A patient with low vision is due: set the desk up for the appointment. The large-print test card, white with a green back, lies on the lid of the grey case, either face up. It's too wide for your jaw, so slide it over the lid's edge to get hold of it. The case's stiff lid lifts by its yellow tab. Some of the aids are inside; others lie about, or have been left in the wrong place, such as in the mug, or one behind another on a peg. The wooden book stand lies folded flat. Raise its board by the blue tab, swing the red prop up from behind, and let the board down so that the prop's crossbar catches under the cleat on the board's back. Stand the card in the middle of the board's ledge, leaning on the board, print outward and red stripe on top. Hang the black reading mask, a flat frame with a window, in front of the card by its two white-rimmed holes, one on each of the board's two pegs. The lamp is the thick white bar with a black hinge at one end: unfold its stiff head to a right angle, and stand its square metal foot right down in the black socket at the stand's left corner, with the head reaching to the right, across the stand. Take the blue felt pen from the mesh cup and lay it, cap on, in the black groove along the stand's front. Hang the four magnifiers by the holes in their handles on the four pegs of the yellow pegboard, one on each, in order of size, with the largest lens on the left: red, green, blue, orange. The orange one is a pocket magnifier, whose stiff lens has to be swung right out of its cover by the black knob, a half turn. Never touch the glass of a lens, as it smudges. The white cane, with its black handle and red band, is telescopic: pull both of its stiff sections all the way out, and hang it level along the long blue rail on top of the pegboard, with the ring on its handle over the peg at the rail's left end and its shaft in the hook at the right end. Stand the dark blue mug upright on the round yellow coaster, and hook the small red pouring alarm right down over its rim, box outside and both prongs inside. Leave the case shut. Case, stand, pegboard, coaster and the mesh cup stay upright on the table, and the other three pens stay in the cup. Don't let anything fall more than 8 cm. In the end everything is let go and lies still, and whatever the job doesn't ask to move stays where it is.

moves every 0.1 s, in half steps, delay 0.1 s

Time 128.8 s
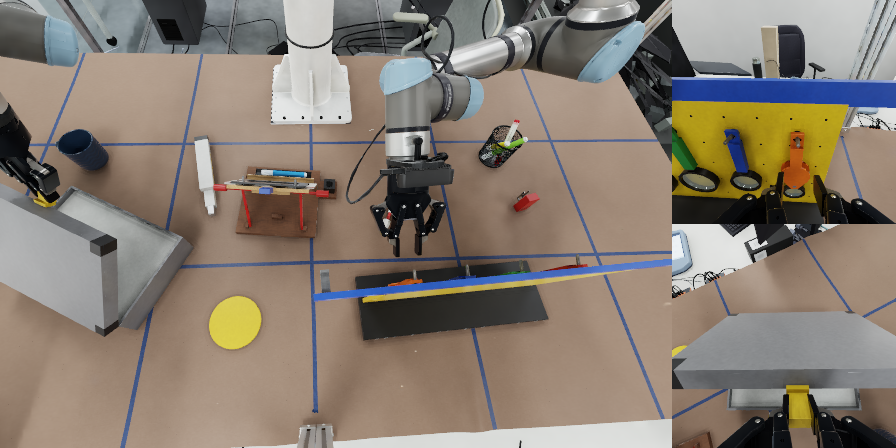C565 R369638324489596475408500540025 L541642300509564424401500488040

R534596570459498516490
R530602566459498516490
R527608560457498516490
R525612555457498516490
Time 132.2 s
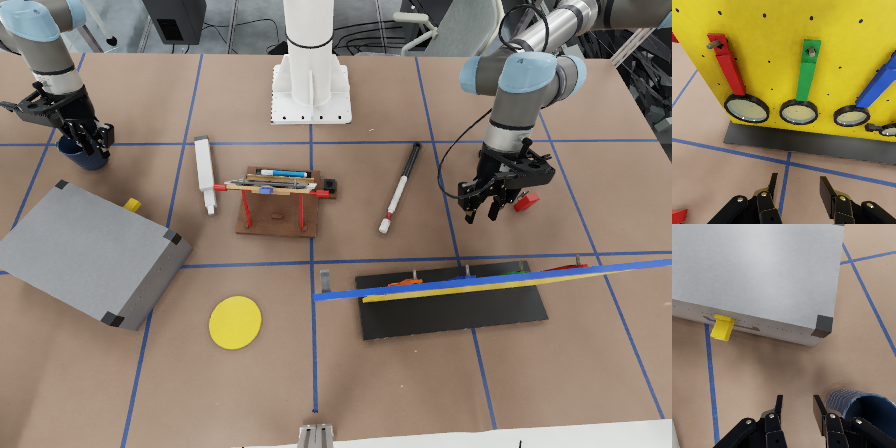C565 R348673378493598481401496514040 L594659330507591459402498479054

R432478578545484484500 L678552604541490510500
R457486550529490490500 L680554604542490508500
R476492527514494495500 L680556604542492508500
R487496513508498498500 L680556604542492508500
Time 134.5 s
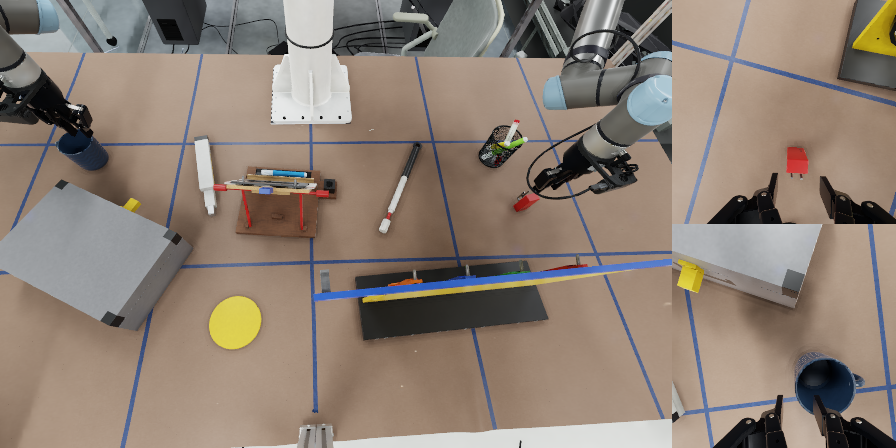C565 R339673388500600501400500507038 L646675360500600500405500470054

R500584494
R500580496
R502558498
R502538498
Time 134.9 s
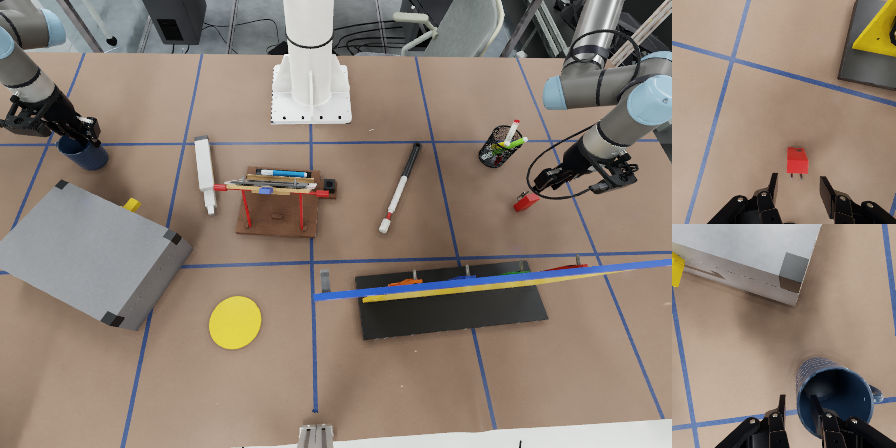C565 R339682387500600500400500508034 L646675360500600500405500470054

R502520498
R502510498
R502504498
R500502500
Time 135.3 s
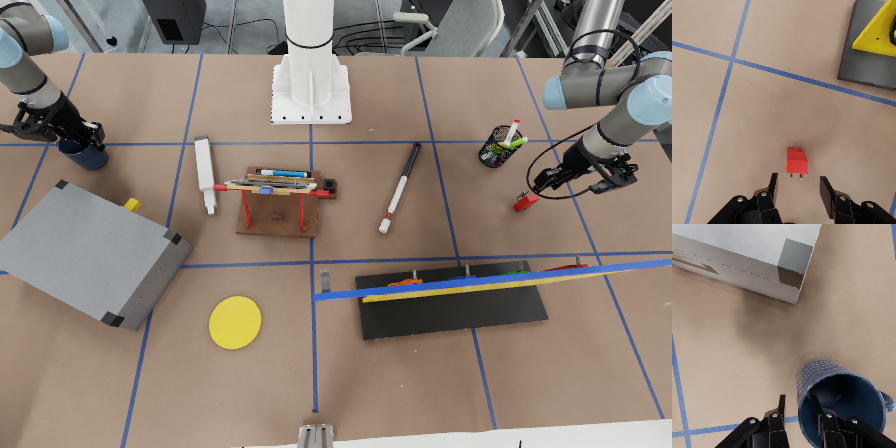C565 R339686387500600500400500508034 L646675360500600500405500470054

R500502500
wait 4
R500498500500500500466
R500498500500500500466
R500498500500500500466
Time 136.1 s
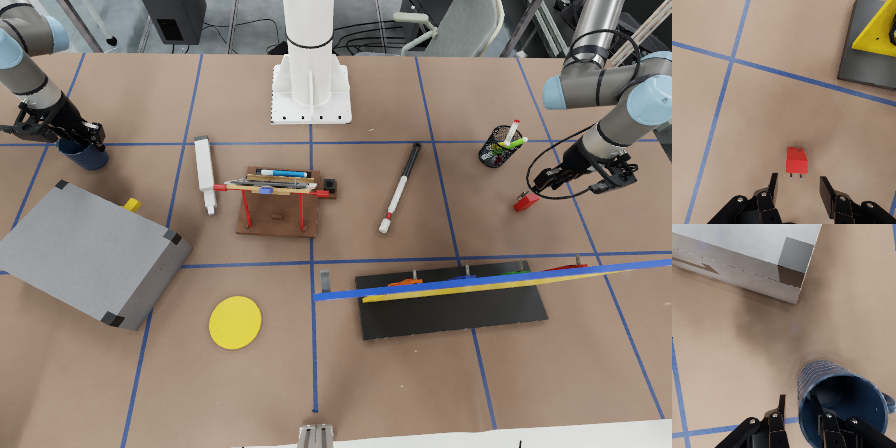C565 R339686387500600500400500508034 L646675360500600500405500470054

hold
R500498500500500500478
R500498500500500500490
R500472500500500500490
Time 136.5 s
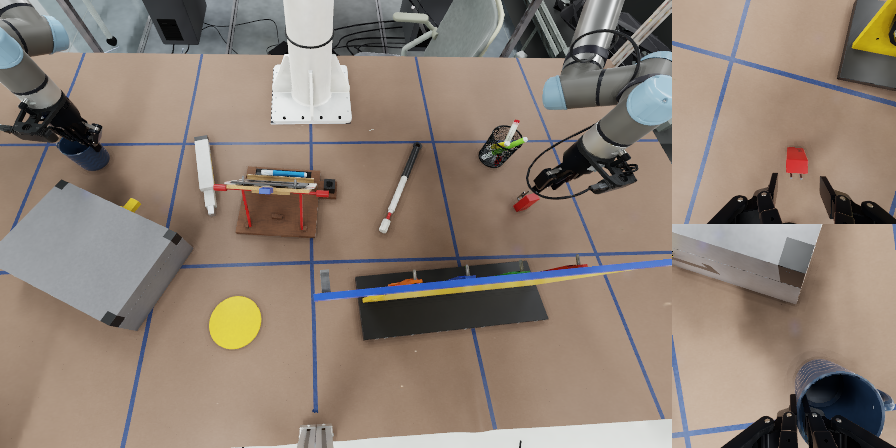C565 R339686387500600500400500508009 L646675360500600500405500470054

R500446500500500500490
R517414485
R534390472502502500492
R571384444
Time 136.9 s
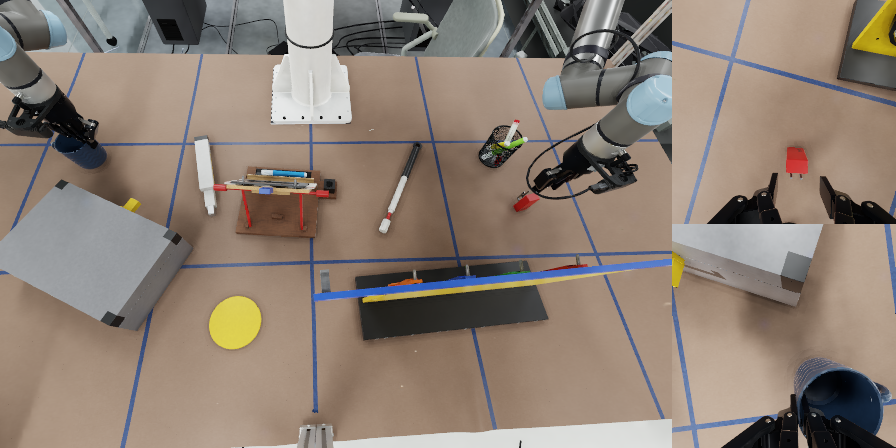C565 R340680387500600500400500508008 L646675360500600500405500470054

R605384422504502502492
R632390401
R646394388504502504492
R655404378504500504492
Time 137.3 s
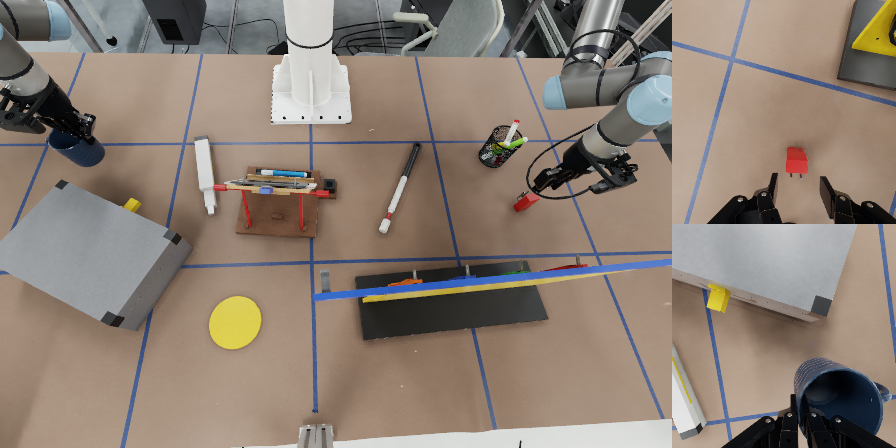C565 R351667378499600501400499509008 L646675360500600500405500470054

R657410371504498506492
R660424361504494506492
R658434355504492508492
R657448346504490508492
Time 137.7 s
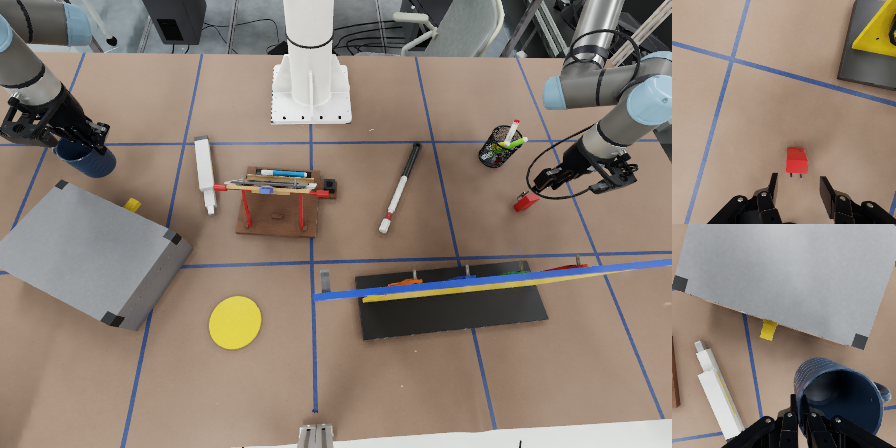C565 R372656361496600503400496507008 L646675360500600500405500470054

R655458342503488510492
R653470338503484512492
R651478334503482512492
R650486330501482512492
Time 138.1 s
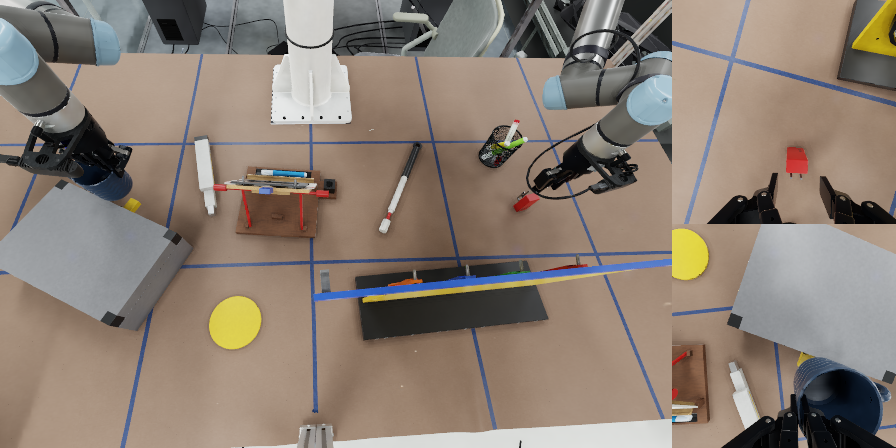C565 R388652344492600504400492503008 L646675360500600500405500470054

R650492328501480512492
R650500328501482512492
R650506328501482510492
R652516330502484508492
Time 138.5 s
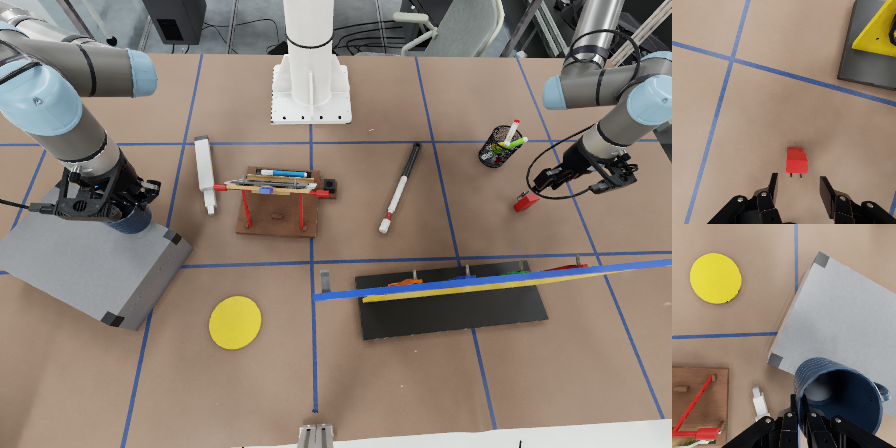C565 R408651321487599504401487494008 L646675360500600500405500470054

R651524334500486506492
R655538338500490500492
R657550342498494496492
R660568355497498488492
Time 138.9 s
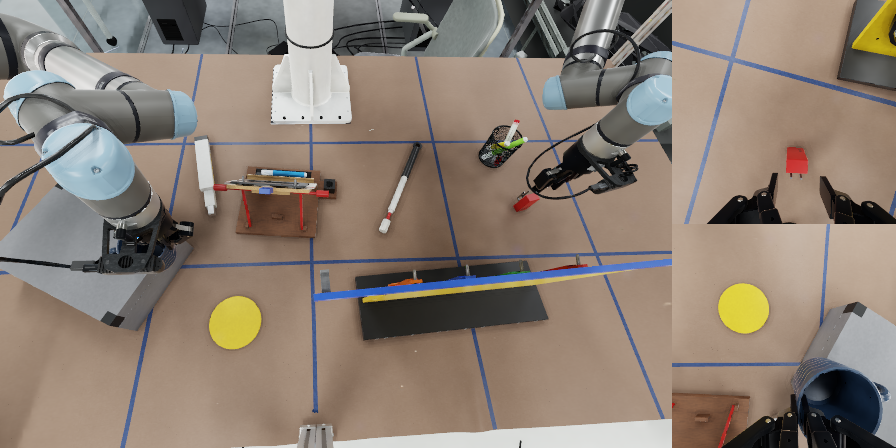C565 R426655301485599503402485489008 L646675360500600500405500470054

R662584365497504484492
R657594379495508478492
R652600388495510476492
R629590409495510478492
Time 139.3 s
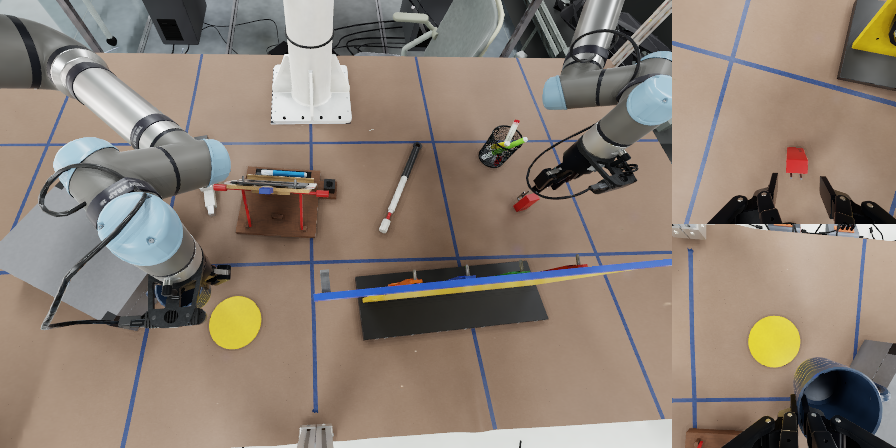C565 R444665285492600502401492491008 L646675360500600500405500470054

R608578426495508482492
R577554452497506488492
R550534473498504492492
R531518486
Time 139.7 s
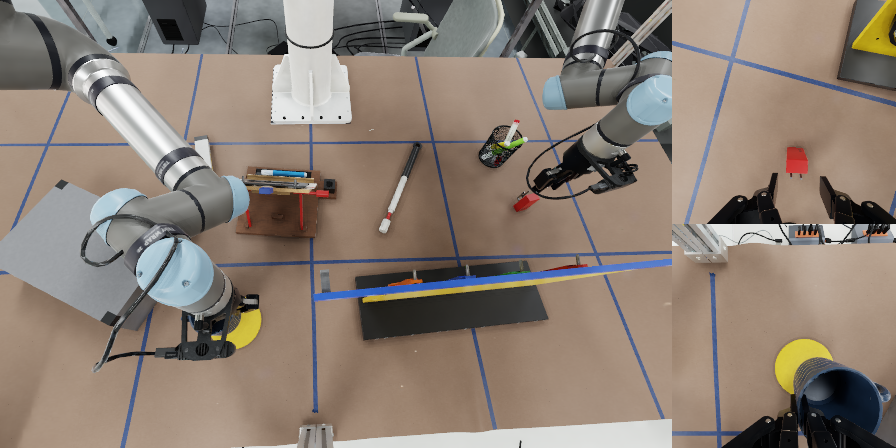C565 R456674276499600500400499494008 L646675360500600500405500470054

R518510495
R512504499
R508502500
R508502502
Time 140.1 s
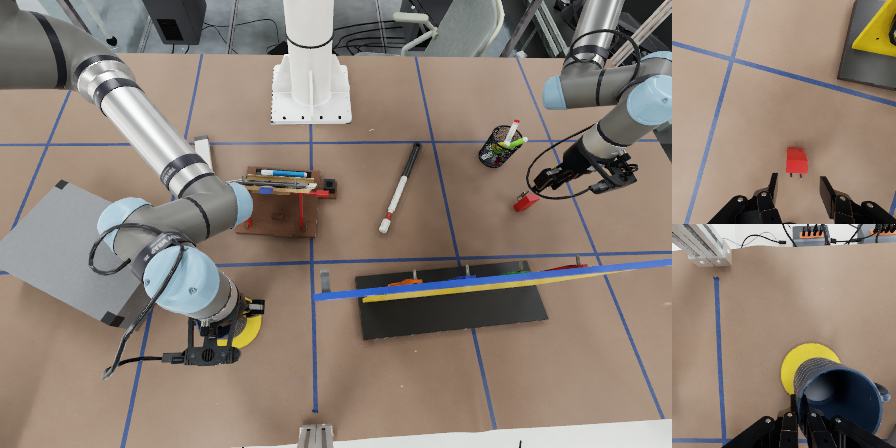C565 R457675275500600500400500495008 L646675360500600500405500470054

R504500502
hold
hold
hold
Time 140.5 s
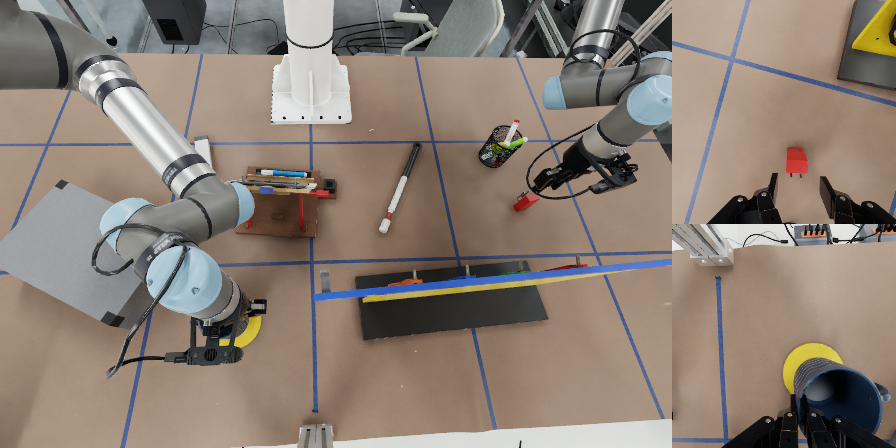C565 R458675275500600500400500494008 L646675360500600500405500470054

hold
R500518500498500504492
R502538500493502510492
R502548498493502510492
R502552498493502510492
R502546498496502506492
R500540498
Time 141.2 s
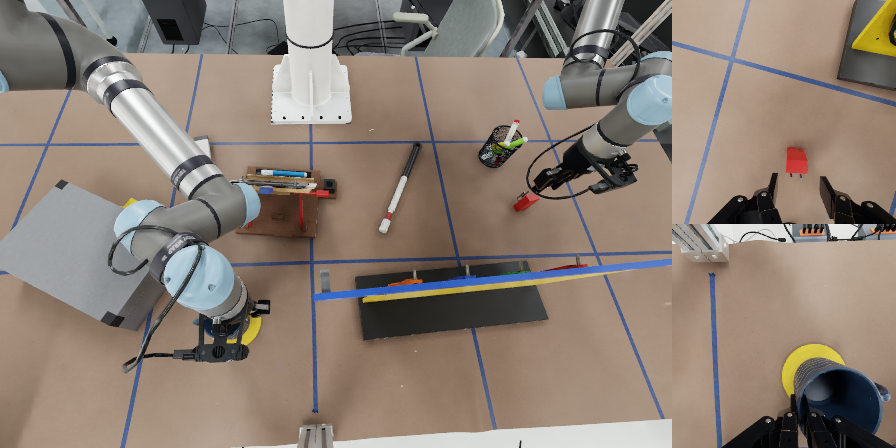C565 R458680276497600498400496495008 L646675360500600500405500470054

R500528498
R500518498
R500510498
R500504498
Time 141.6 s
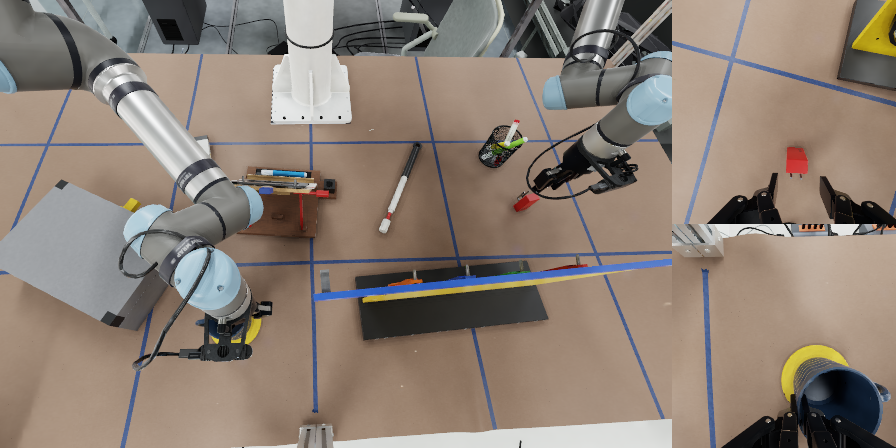C565 R458683276496600498400495496008 L646675360500600500405500470054

hold
hold
hold
hold
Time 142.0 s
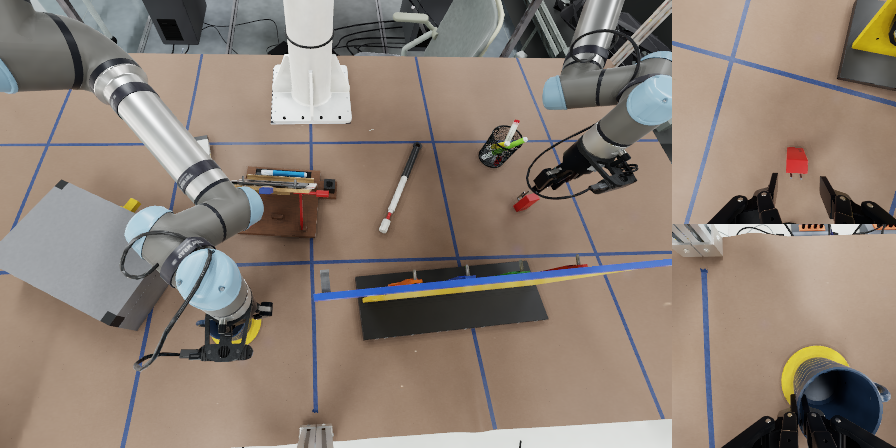C565 R458684275495600497400495496008 L646675360500600500405500470054

R500498500500500500521 L500520500
R500498500500500500521 L500540500500498500500
R502470502500500500521 L500566500
R502442502500500500521 L498584498
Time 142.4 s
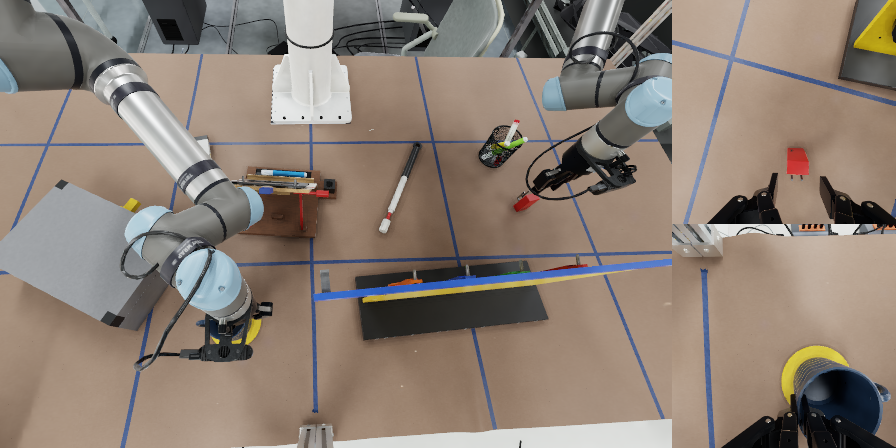C565 R459684275495600497400495496016 L646678360500600500405500469054

R502424502500500500514 L498586498
R496414502 L498580500
R494434500 L498558500
R494454500 L498538500
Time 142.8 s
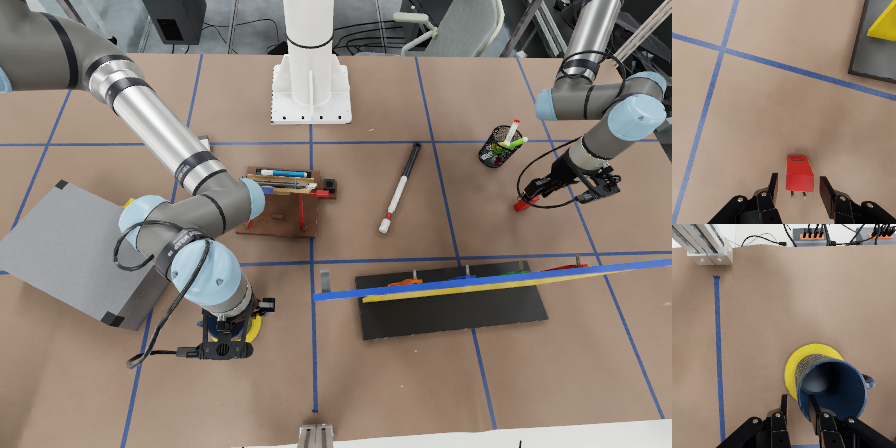C565 R460675276496600497400495495029 L646687360500600500405500469054

R494474500 L498522500
R492488498 L498510500
R492496498 L498504500
R492498498
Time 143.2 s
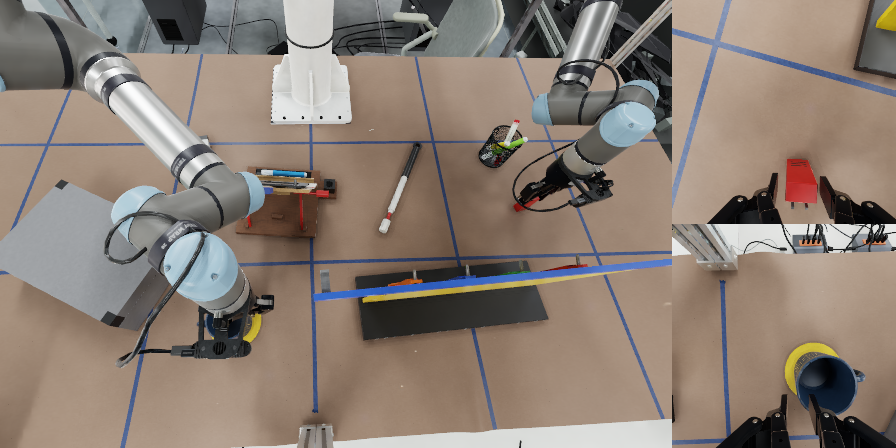C565 R460671276496600497400495495029 L646690360500600500405500469054

R492500498
R494500500
hold
hold
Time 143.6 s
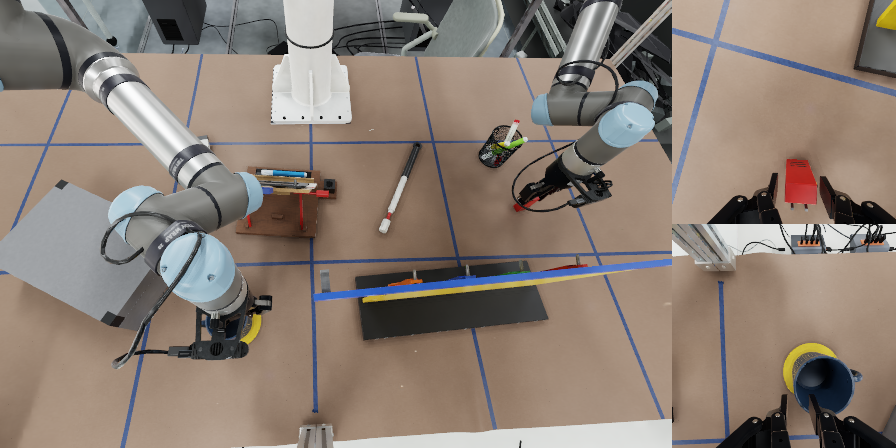C565 R459671276495600497400495496029 L646691360500600500405500469054

hold
hold
hold
hold
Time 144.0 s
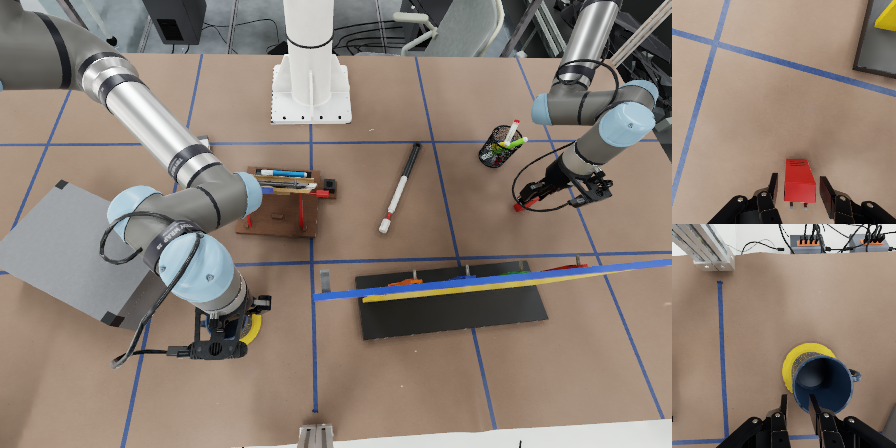C565 R459671276495600497400495496029 L646690360500600500405500469054

hold
hold
R517484519499500490508 L500502500500500500460
R532468538499498478508 L500502500500500500460
R556440571498498458508 L500502500500500500460
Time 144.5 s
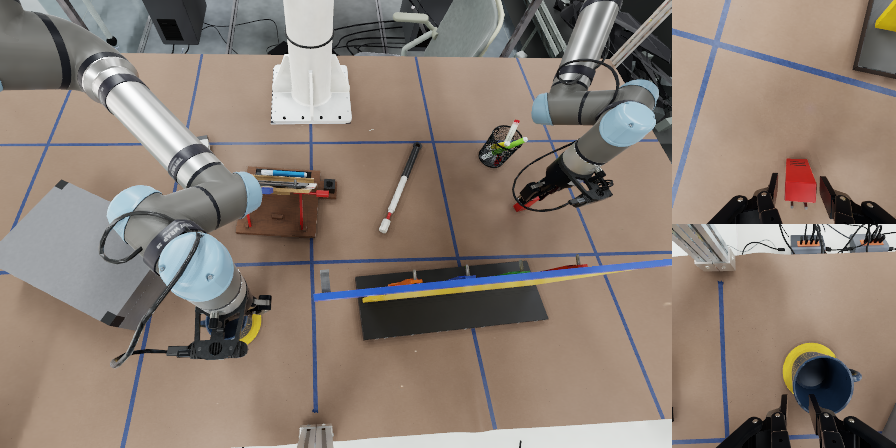C565 R459671276497600497400496496029 L646690360500600500405500469054

R577416600499496442508
R591396623498496428500 L502502500500498500460
R600380638498494420500 L502502500500498500465
R604372646499494414500 L500474500500498500465
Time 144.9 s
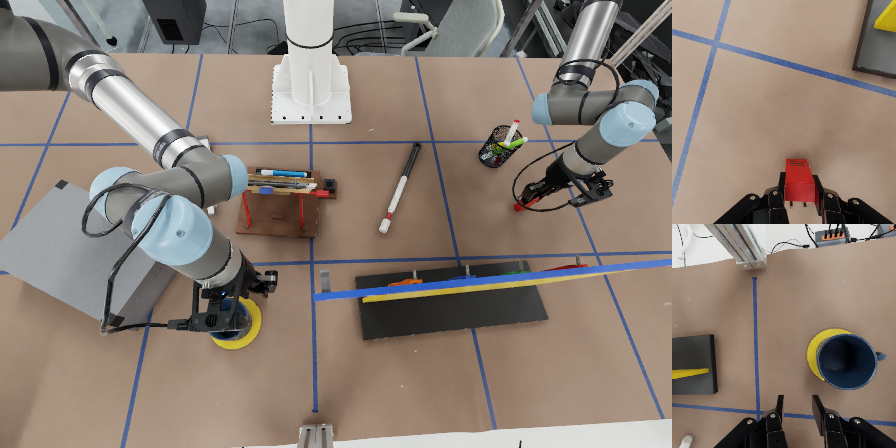C565 R468662286518598496402518495038 L646690360500600500405500469035

R608366652499492412500 L500448500500500500465
R609366658499492412500 L480410495494492508490
R609366662501492412500 L459382488487486517490
R609366662501492412500 L417370475474470537490
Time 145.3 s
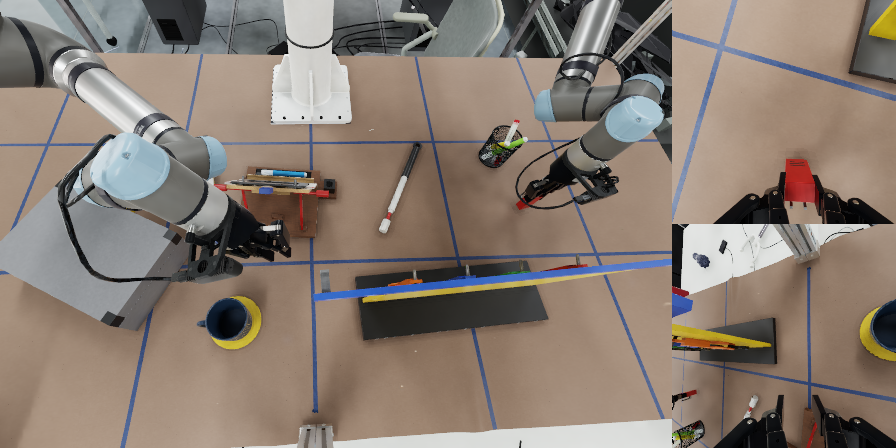C565 R481647303552585495415552492038 L645685360499600499405499468035

R609366662501492412500 L382364465463456554490
R607366660501492410500 L344370461460452574490
R607366658499492410500 L320376462461452586490
R604368654501492412500 L303390471471464597490
